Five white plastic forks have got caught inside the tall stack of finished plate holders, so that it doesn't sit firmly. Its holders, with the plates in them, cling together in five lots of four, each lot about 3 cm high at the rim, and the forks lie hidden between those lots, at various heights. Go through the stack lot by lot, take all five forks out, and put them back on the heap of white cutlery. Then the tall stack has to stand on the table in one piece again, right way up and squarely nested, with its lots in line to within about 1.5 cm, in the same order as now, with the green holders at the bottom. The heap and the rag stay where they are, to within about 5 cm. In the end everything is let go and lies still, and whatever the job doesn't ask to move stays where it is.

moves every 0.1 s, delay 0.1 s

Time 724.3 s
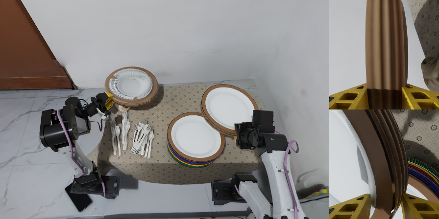C559 R577696342483584551517554417031 L443705395575507565497600494029

R468510464495472502490
R468511461495471501490
R468511460495471501490
R470512461495472502490
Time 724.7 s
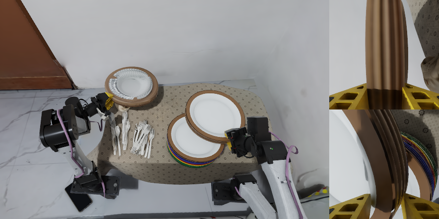C559 R568696334470583546537555425031 L443705395575507565497600494029

R474514463494473502490
R482522471494481501490
R488527478494487500490
R493528484495492500490
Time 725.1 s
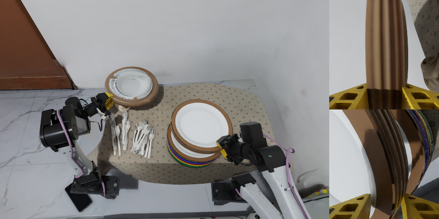C559 R561701326460584536552553433031 L443705395575507565497600494029

R495519491497495500490
R496514496499497501490
R496512499
R498514499
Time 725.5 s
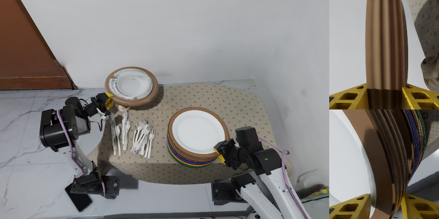C559 R561705325459584535553553434031 L443705395575507565497600494029

R498513498
R498512498
R498513499
R499514498
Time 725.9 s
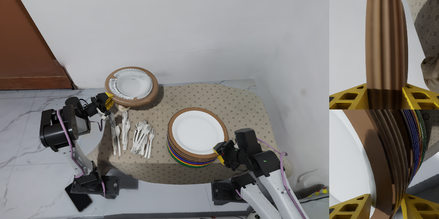C559 R560707325459584536553554435031 L443705395575507565497600494029

R499511498
R499507498
R499505499
R499505498
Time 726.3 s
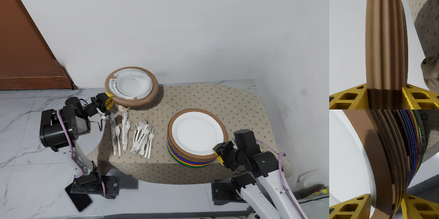C559 R560709325459584536553554435031 L443705395575507565497600494029

R499505498
R498504497
R498503498
R498502498
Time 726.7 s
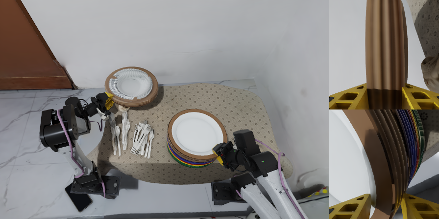C559 R560710324459584535553553434031 L443705395575507565497600494029

R499501499
hold
hold
hold
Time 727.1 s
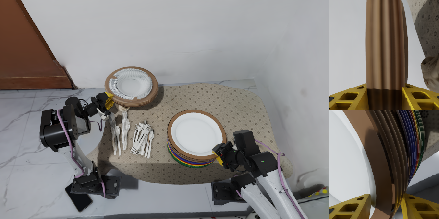C559 R560710324458584534554553435031 L443705395575507565497600494029

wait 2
R500500499499500500524
R500500499499500500524
R501500499499500500521
R505504496497501498500
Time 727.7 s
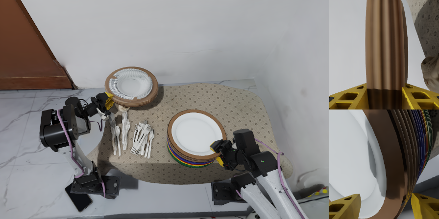C559 R559708326455582536553557437054 L443705395575507565497600494029

R506505494496501497500
R505505493496501497500
R506493492496501497500
R507480493497501497500
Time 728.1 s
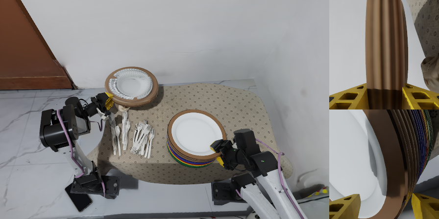C559 R559707325456583535553555436054 L443705395575507565497600494029

R514467497498505498500
R521463499497509498500
R530478502495515498500
R532493502493518498500
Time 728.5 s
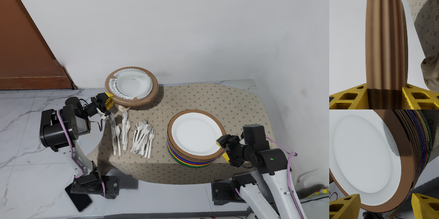C559 R567694328463582543544556430054 L443705395575507565497600494029

R534505503492520498500
R533505506493521499500
R534502510496522499500
R532500512497521499500
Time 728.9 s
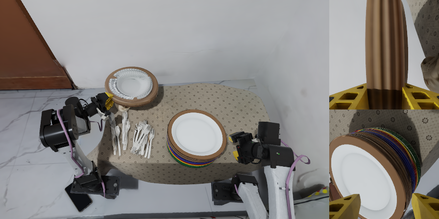C559 R579695331476586546524551417054 L443705395575507565497600494029

R522500508498514499500
R520500508499513499500
R519499509500512499500
R520499510500513499500
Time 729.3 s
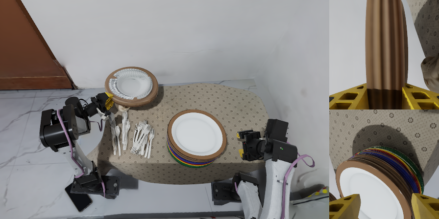C559 R585695332481586547513549414054 L443705395575507565497600494029

R518499510500512499500
R515499508500511499500
R513499507500510499500
R513498506501509498500
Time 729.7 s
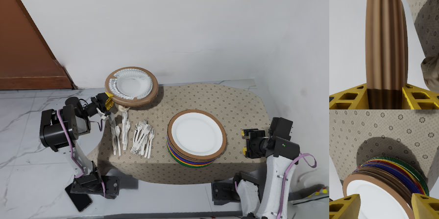C559 R588695334485587547506549413054 L443705395575507565497600494029

R513499506500509499500
R513499506500509499500
R512499506500509499500
R509500504501507499500
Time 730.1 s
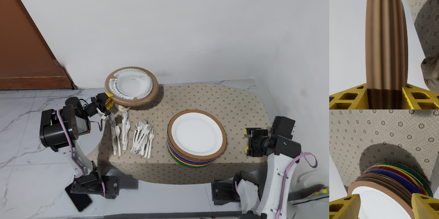C559 R591695335488587548501548412054 L443705395575507565497600494029

R506499503501505499500
R505500502501504499500
R504500501500503499500
R504500501500503499500
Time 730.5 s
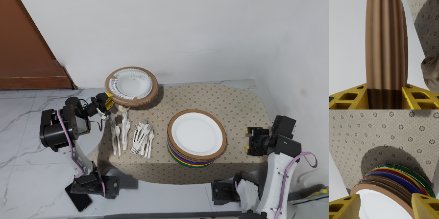C559 R592695336490587548499548413054 L443705395575507565497600494029

R503500501
R502500501
hold
hold
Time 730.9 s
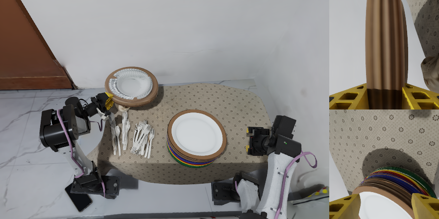C559 R592695336491587548498548413054 L443705395575507565497600494029

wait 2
L507492498
L513483495
L523466491
L534453487
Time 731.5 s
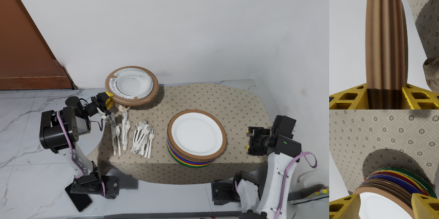C559 R593695336492587548497548413054 L446701394575506565496600495029

L544454483
L548465482495498499490
L545488484491496498490
L538504487489494499490
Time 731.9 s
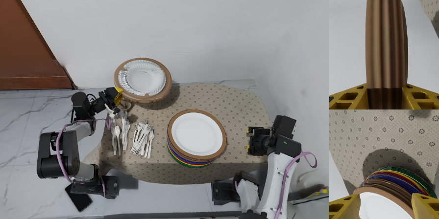C559 R593695336492587548497548413054 L464683386580503560495600502029

L533512491490492499490
L517511497493491500490
L517504497497492500490
L522498494500493500490
